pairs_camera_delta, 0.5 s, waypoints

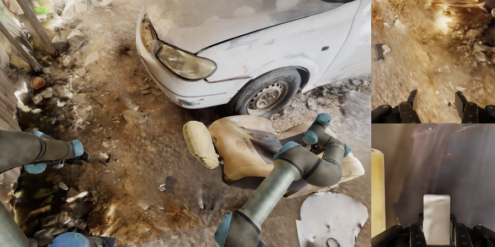R 855 169 1378, 18 63 75, -43 -64 64, 37. L -571 221 1128, 40 52 76, -91 32 26, 58. Camera 1171, 0 -63 -78

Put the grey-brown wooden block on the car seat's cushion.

R: position x=-1 y=-1 z=-1 rotation rx=+0.0 ry=+0.0 rz=+0.1 grip=+16 | L: position x=+0 y=+0 z=+0 grip=-1
